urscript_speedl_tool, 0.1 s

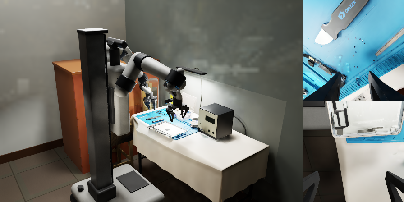R 161 687 1569, 1 100 0, 82 -1 58, 89. L 5 783 1973, 19 98 -5, -96 19 19, 37. Camera 832, 0 34 94, 100 0 0

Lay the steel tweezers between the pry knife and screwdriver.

speedl(in_tool([0.000, 0.000, 0.000, 0.00, 0.00, 0.00]), a=5) # right
rq_move(3) # right
speedl(in_tool([-0.115, 0.003, -0.008, -0.01, -0.26, 0.57]), a=5) # left
rq_move(149) # left
